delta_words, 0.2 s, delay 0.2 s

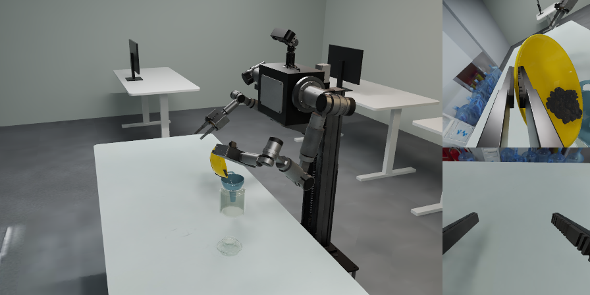R -121 715 2163, -75 60 -28, -35 1 94, 92. L -24 603 1597, -60 17 78, 74 49 46, 5. Camera 902, 0 34 94, 100 0 0

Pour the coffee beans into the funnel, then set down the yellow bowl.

R up 1 near 2 tipaway 0 L right 6 up 2 near 1 tipleft 2 close 5
